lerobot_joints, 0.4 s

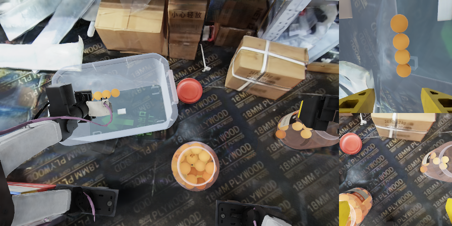R joints -14 78 98 -83 -5 -11, 276 -322 481, 45 -2 -89, -2 -100 1, 94. L joints 10 93 32 6 2 91, 340 322 178, 57 5 -82, -81 -13 -57, 47. Camera 142 0 844, 26 3 -96, 10 -100 0
{"right_j1.pos": -13.7, "right_j2.pos": 78.0, "right_j3.pos": 97.8, "right_j4.pos": -83.3, "right_j5.pos": -5.3, "right_j6.pos": -11.4, "right_grip.pos": 100, "left_j1.pos": 9.9, "left_j2.pos": 93.5, "left_j3.pos": 32.4, "left_j4.pos": 6.0, "left_j5.pos": 2.5, "left_j6.pos": 90.7, "left_grip.pos": 50}

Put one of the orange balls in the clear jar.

{"right_j1.pos": -13.7, "right_j2.pos": 78.0, "right_j3.pos": 97.7, "right_j4.pos": -83.3, "right_j5.pos": -5.3, "right_j6.pos": -11.4, "right_grip.pos": 100, "left_j1.pos": 10.1, "left_j2.pos": 108.0, "left_j3.pos": 31.5, "left_j4.pos": 25.4, "left_j5.pos": 4.7, "left_j6.pos": 105.7, "left_grip.pos": 48}
